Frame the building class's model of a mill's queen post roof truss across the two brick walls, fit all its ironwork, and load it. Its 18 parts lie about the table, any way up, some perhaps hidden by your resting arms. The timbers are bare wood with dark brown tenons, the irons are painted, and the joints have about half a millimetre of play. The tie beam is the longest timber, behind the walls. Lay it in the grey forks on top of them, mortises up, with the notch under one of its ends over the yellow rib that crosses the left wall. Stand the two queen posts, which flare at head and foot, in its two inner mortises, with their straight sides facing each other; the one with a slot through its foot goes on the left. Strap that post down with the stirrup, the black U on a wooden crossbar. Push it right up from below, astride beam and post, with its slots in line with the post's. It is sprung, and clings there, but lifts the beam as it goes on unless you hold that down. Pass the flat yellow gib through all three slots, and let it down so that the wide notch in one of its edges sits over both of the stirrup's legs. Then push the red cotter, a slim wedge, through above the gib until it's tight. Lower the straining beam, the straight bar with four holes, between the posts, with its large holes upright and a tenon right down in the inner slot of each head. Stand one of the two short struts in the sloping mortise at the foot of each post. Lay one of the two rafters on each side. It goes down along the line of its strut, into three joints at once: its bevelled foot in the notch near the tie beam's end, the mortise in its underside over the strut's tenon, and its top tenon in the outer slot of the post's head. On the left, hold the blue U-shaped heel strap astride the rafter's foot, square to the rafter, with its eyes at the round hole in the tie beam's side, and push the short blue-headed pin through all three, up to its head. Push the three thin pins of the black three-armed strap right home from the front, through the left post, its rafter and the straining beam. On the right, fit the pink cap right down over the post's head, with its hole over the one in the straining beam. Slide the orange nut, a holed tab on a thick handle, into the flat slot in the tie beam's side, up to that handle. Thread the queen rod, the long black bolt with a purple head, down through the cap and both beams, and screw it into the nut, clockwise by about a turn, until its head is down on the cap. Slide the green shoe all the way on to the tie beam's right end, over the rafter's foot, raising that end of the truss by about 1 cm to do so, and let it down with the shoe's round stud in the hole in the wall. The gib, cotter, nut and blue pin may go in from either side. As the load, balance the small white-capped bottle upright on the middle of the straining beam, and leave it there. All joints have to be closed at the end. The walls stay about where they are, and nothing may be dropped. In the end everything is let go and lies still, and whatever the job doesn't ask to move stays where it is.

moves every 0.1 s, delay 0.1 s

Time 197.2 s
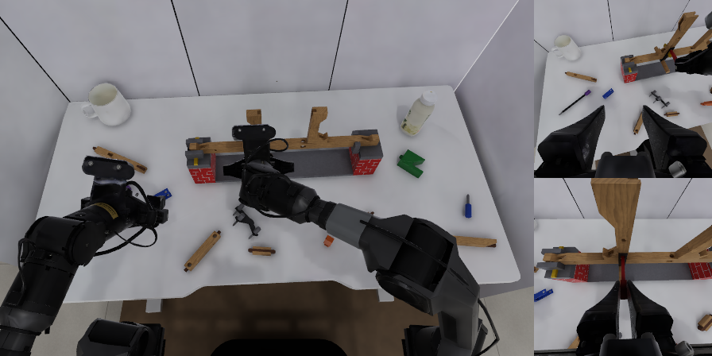C563 R491670348495576565600501506010 L440649317512578562598499482059

R501499508
R501499509
R501499508
R501499508
R501499509
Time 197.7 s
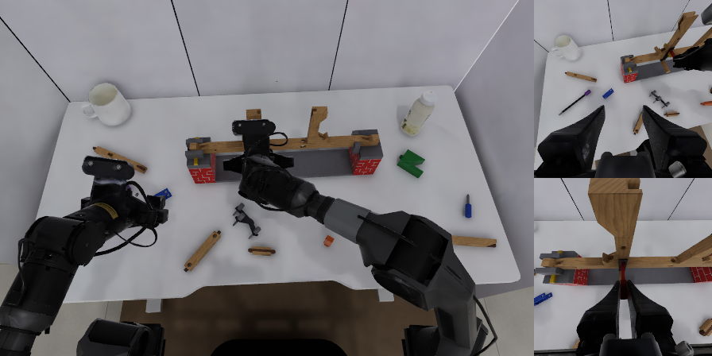C563 R490670350495576565600501506010 L440649317512578562598499482059

R501499508
R501499508
R501499508
R502499507
R502498507502500500491
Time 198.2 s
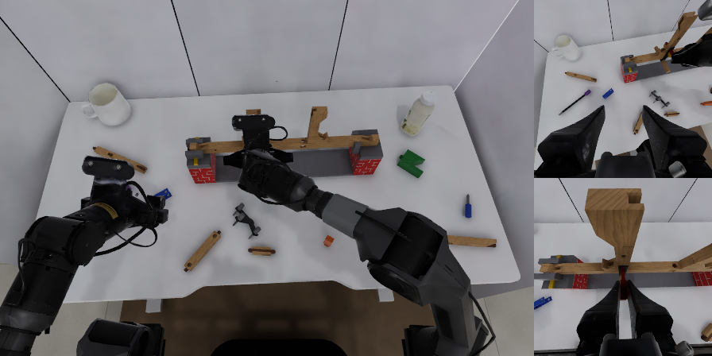C563 R490670353495576565600502506010 L440649317512578562598499482059

R503496508
R503497508
R503497507
R503497507
R503497507
R503497506
R503497506
R503497506
R502497506
R502497505
R502497505
R502498504
R502498504
R502497504
R502497504
R502498504
R501500501500500500514
R500501498499500499513
R500501498499500499509
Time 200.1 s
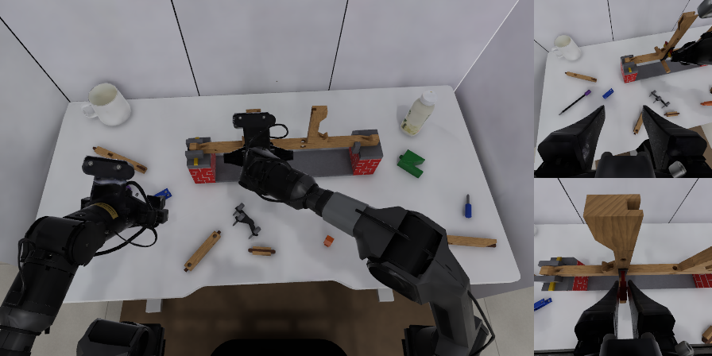C563 R491669355494576565600502506017 L440649317512578562598499482059

R496503492
R496500484
R497495479
R498490475 L505506502497502501489
R498487472 L509512504494505502489
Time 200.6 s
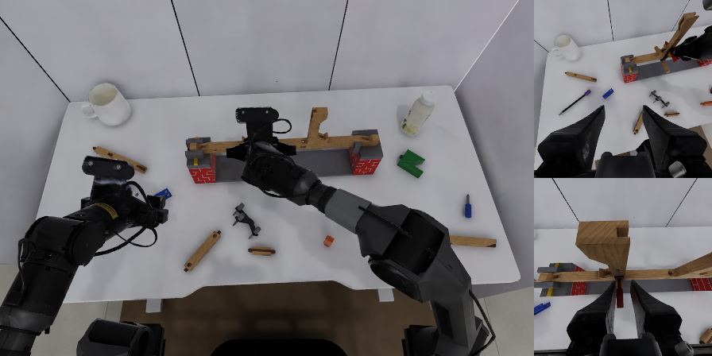C563 R492668357495575566600502506022 L440649317512578562598499482059

R509484473496499499500 L514518505491507503494
R520482476495499498500 L517523505488509504500
R526482479494500498500 L517523504488509504500
R532484482493500498539 L516524503488510505500
R536488484493500498539 L517525502488510505500
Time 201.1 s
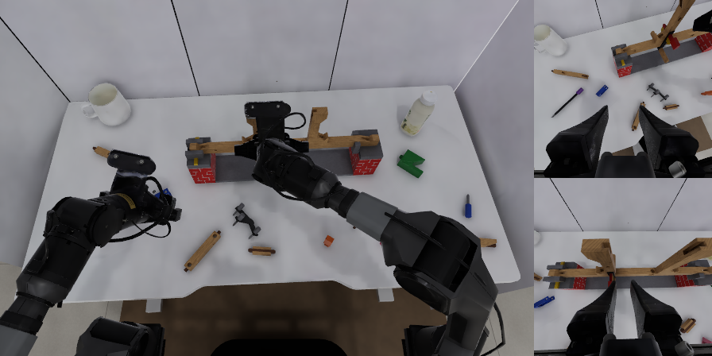C563 R497658352495575566600501506022 L445655319514585552597500475048

R535491485493499498523 L516525501489510505500
R535492484493499499500 L516525500489510505500
R535493482492498499500 L517526499489510505500
R534494481493498500500 L517526498489510505500
R533495480493498500500 L516527497489510505500
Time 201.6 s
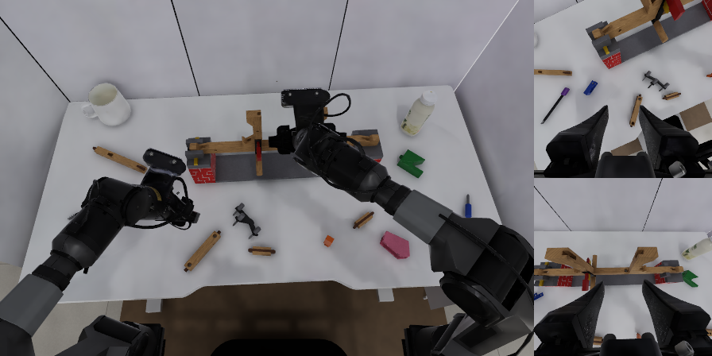C563 R516650351497578563600499506060 L452667319513593534592501461048

R533495479494498500500 L516529496489510506500
R531496479494497501500 L516528495489510506500
R531497477494497501500 L516530494489510506500
R531497476495497502500 L515531493490510506500
R529498476495497502500 L514531492490510506500
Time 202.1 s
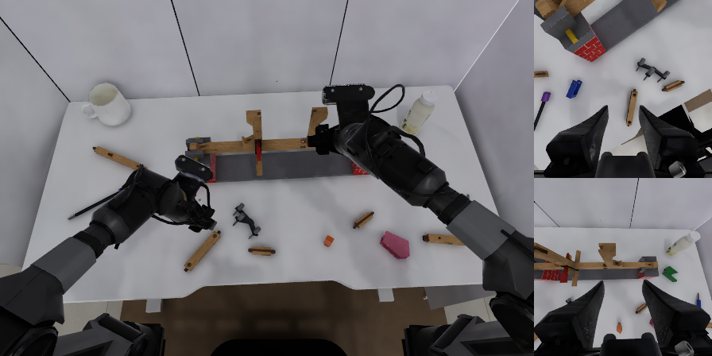C563 R534645347498580560600498506060 L459679317509598517587501450048

R528499474496496503500 L513530492491509505500
R528501472496496503500 L512530493492509505500
R526502472496496503500 L511528494494508504500
R525503470497496503500 L508524496496507503500
R525504468497496503500 L506521497498505502500
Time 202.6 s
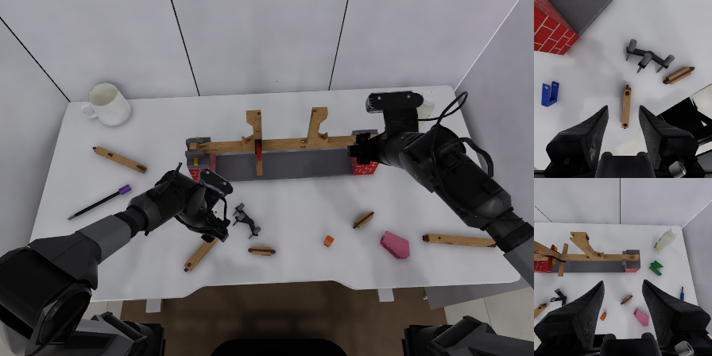C563 R550642340496581559600499508060 L463691314503600504581500441048

R524505468498496503500 L504519496498504501500
R522506467499496503500 L503514496498503501500
R521508465499496503500 L502509496
R519509466500496503500 L501505497
R508508475499496503500 L501504497
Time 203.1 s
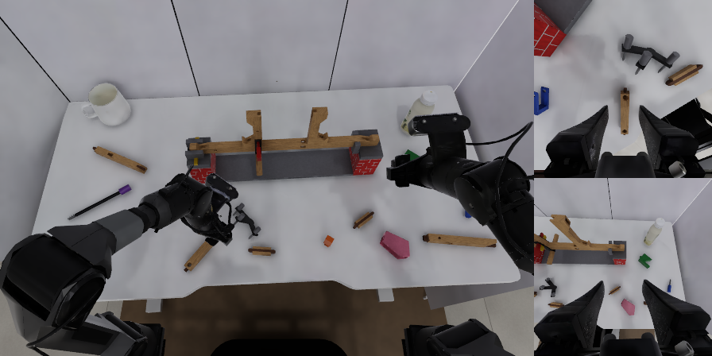C563 R565642329495580560600499509060 L464696313502600502579500439048

R503508478499496504500 L501504497
R501509478500497504500 L501504497
R502510478500497504500 L501503497
R500510480500497504500 L501502498
R498508484499497503500
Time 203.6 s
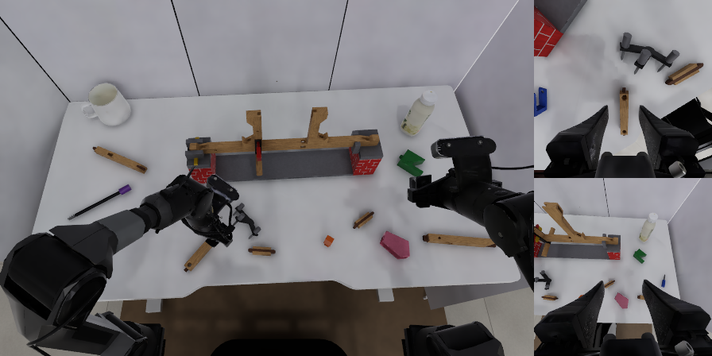C563 R572643321494578563599499511060 L464697313502600501578499438048

R495508486499497503500
R494508487499497503500
R494509487499497504500
R494508488499498504500
R494508488499498504500
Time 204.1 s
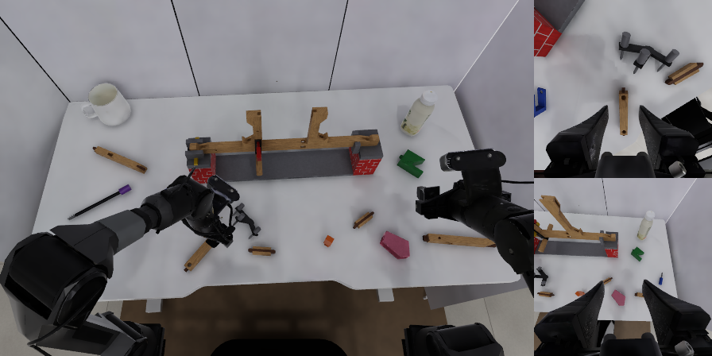C563 R574644317494577564599498511060 L464697312502600501578499437048

R493507489499498504500
R491507492499497504500
R490506494498497504500
R489506495498497504500
R489506495498498504500
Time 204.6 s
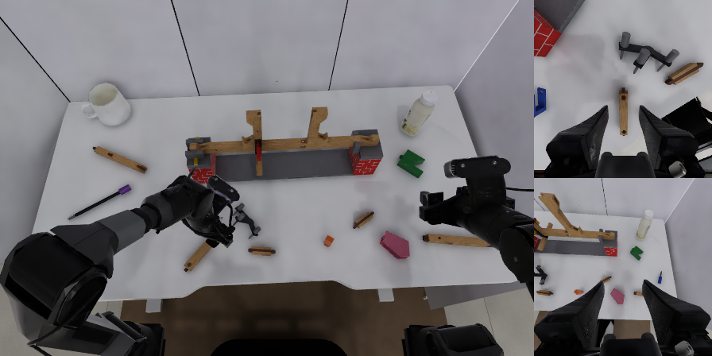C563 R575645315494576565599498511060 L464697312502600501578499437048

R489506495498498504500
R491504496498498503500
R494502497
R496501498
R498501499
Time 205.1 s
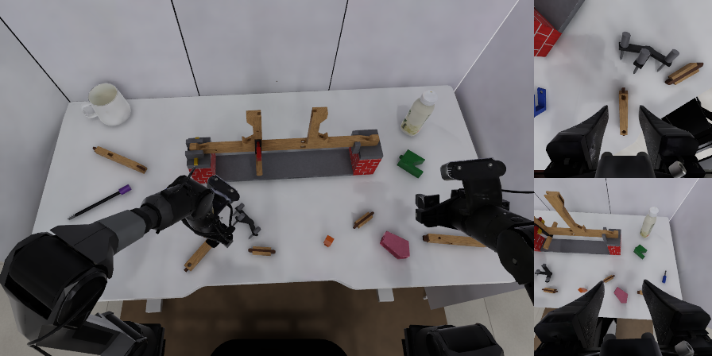C563 R573646314491577564599501513060 L464697312502600501578499437048

hold
hold
hold
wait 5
L500508501501500500486
L501515501501499500485
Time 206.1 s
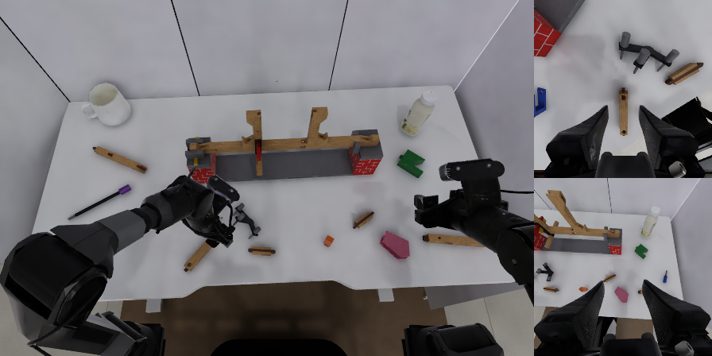C563 R573646314490577563599501514060 L464697312502600501578499437044

L501516502501499499493
L501515502
L500512502
L499509502
L499508502
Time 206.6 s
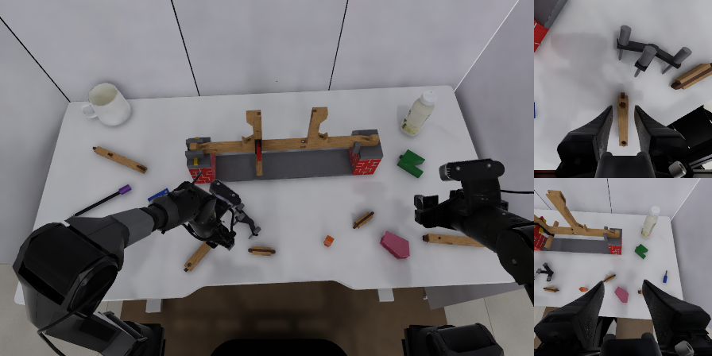C563 R573646314490577563599501514060 L465703313502600502578499437034

L499508501
L499509501
L499506501
L499505501
L499505501
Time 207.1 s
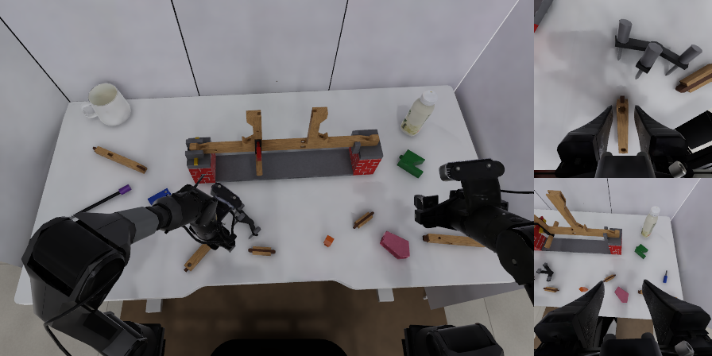C563 R573646314490577563599501514060 L465706313502600502578499437034

L499504501
L499502501
L498501501
hold
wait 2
L499500501500500500466
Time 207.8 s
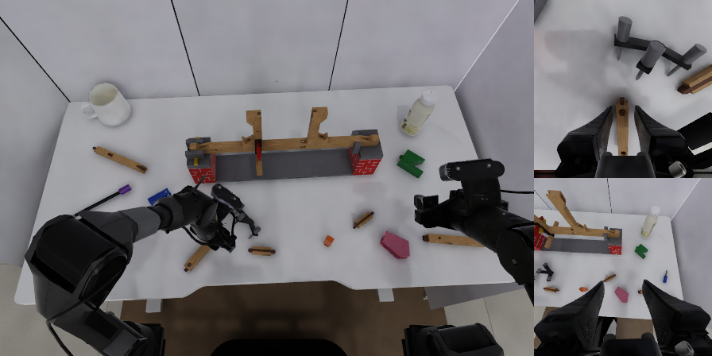C563 R573646314490577563599501514060 L465707313503600502578499437034

L499500501500500500466
L499500501500500500481
L500500500500499500483
L500500500500499500483
L500500500500500500483
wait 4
L500493500
L499487500
L502480498498493499490
L505475496497485496490
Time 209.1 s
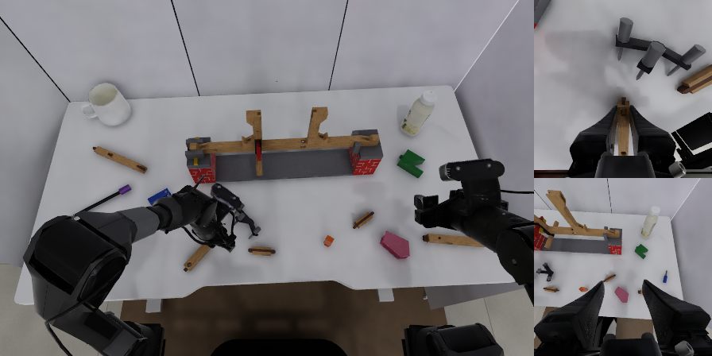C563 R573646314490577563599501514060 L465706313503600502578499438018

L507478494496480494490
L509482492496477493490
L510486492495476493490
L510488492495476493490
L510489492495476492490
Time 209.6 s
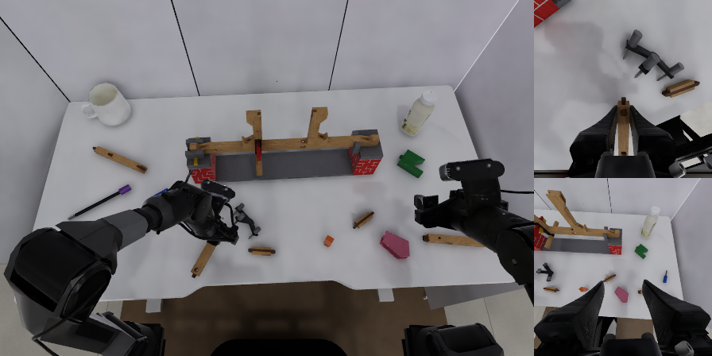C563 R573646314490577563599501514060 L467701311509600499591492460018

L510489492495477492490
L510490492494477492490
L510491492494477493490
L511491492493477493490
L510491492493476493490
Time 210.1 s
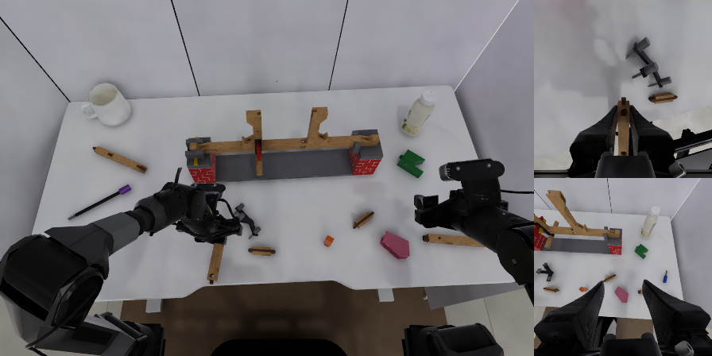C563 R573646314490577563599501514060 L470698310518598498598481492018

L510491493493477492490
L510491493493477492490
L511491494493477492490
L511491496493477493490
L511491497493477493490
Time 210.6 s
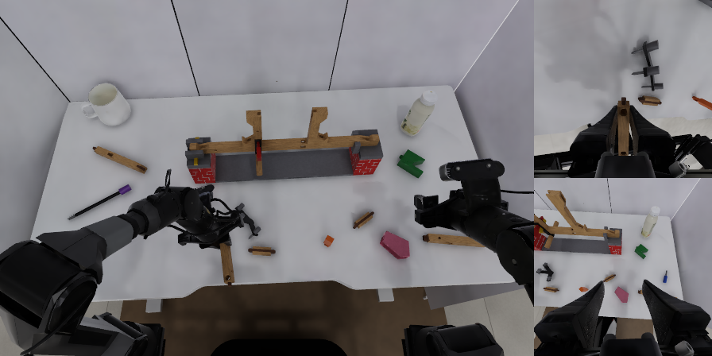C563 R573646314490577563599501514060 L472696307527596496593474525018

L510490498493477492490
L510490498493477492490
L510490498492477492490
L510490500492477492490
L510490501493477493490
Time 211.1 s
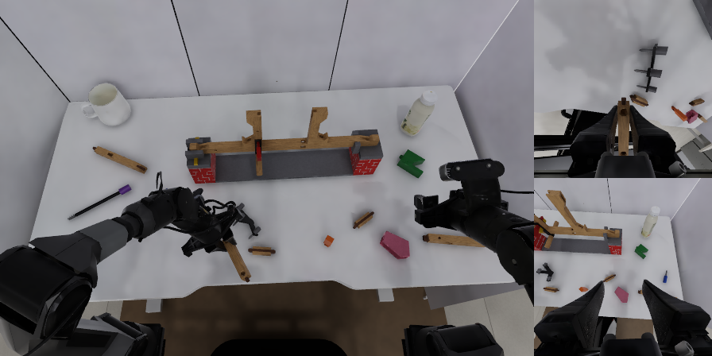C563 R573646314490577563599501514060 L475695306536593496579472555018

L510490501493478493490
L509490502493477492490
L509490503492477492490
L508490504492477492490
L508490504492478492490
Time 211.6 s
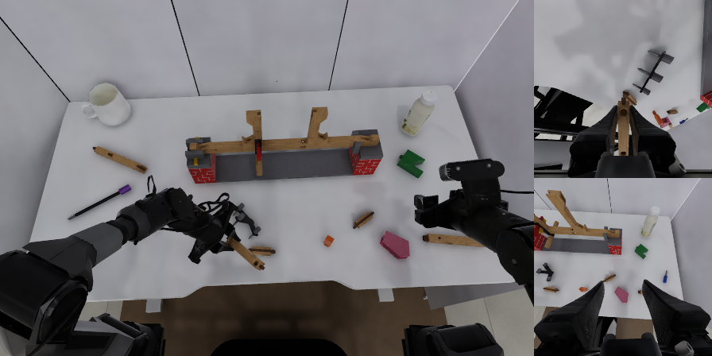C563 R573646314490577563599501514060 L477693306544590498555475579018

L508490504492478492490
L508490504492478492490
L507490505492477492490
L506490506492478492490
L506489506492478492490
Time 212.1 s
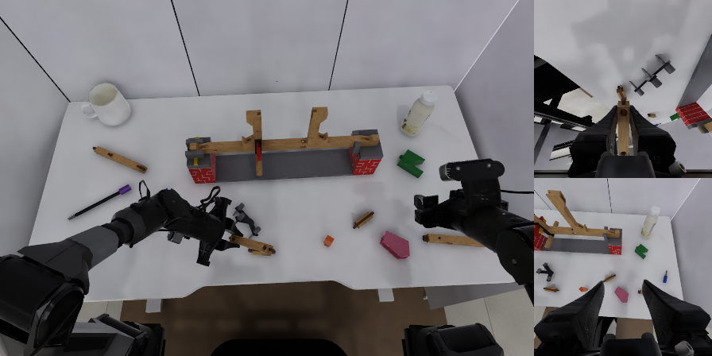C563 R573646314490577563599501514060 L479691306551586501527482595018

L506489506491478492490
L505490506491478492490
R489502506501499504486 L505490507491478492490
R478504513502498507486 L504490507491478492490
R468505518504497510494 L504490506492480492490
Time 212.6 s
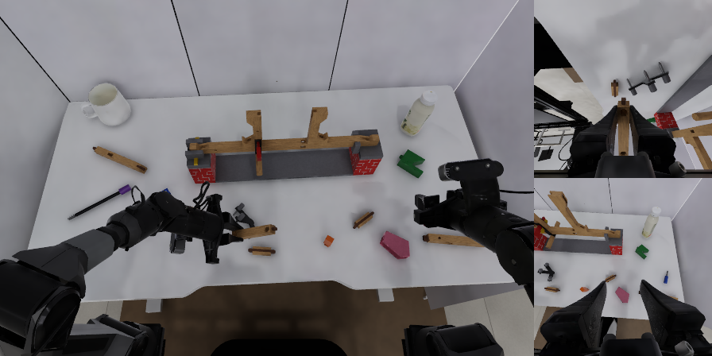C563 R571646315489576564599502515050 L480690308556582507496494600018

R461507520504497513500 L503491506493483493490
R459508520503497514500 L503491505494485493490
R472505514502499510500 L503492504496490495490
R471505512502499510500 L502492504496490495490
R466507511501499511500 L502492504495488495490
